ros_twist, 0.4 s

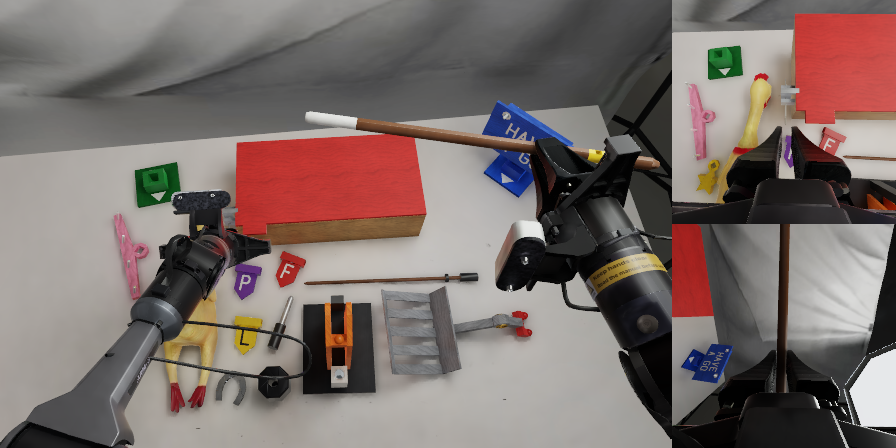R 353 -198 469, 97 12 -20, 20 -3 98, 12. L 448 183 119, 54 -1 -84, -3 -100 0, 12. Camera 94 30 899, 43 -4 -90, -9 -100 0

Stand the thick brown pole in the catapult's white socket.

right_twist: {linear: {x: -0.033, y: 0.123, z: -0.031}, angular: {x: -0.58, y: -0.09, z: 0.40}}
right_gripper: {position: 0.000}
left_twist: {linear: {x: 0.000, y: 0.000, z: 0.000}, angular: {x: 0.00, y: 0.00, z: 0.00}}
left_gripper: {position: 0.012}
